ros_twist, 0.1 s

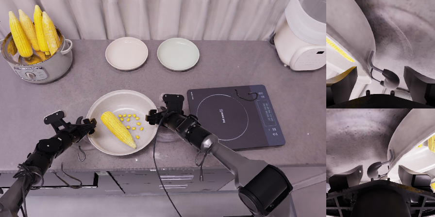R 399 -32 68, 61 33 -72, -13 94 32, 79. L 359 254 65, 70 -21 -69, -15 89 -42, 81. Camera -2 -5 847, 48 -4 -88, -4 -100 2

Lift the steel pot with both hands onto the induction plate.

right_twist: {linear: {x: 0.009, y: -0.006, z: -0.008}, angular: {x: 0.00, y: 0.01, z: -0.03}}
right_gripper: {position: 0.038}
left_twist: {linear: {x: 0.007, y: 0.001, z: -0.006}, angular: {x: 0.02, y: 0.00, z: 0.03}}
left_gripper: {position: 0.039}
